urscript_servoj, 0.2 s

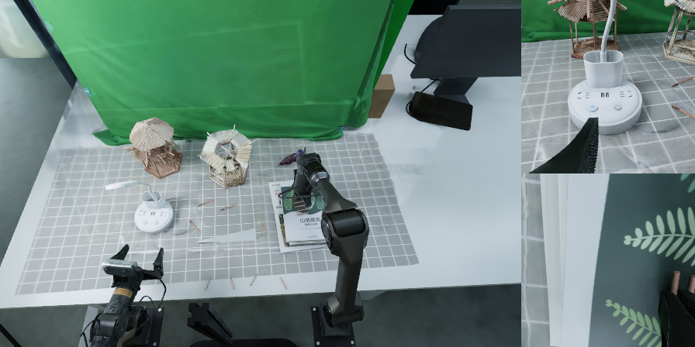R joints 12 119 -88 -1 65 89, 400 -224 62, 0 -1 -100, -98 -21 0, 3. L joints -6 -1 0 -4 19 4, 176 277 140, 95 -10 -28, -11 -99 -1, 100. Camera -111 -49 1025, 54 -3 -84, -2 -100 2
servoj([0.2163, 2.0847, -1.5427, -0.0121, 1.1411, 1.5497]) # right
rq_move(248) # right
servoj([-0.1050, -0.0106, 0.0076, -0.0769, 0.3337, 0.0782]) # left
rq_move(0) # left

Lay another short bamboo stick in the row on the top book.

servoj([0.2218, 2.0919, -1.5331, -0.0008, 1.1166, 1.5627]) # right
rq_move(255) # right
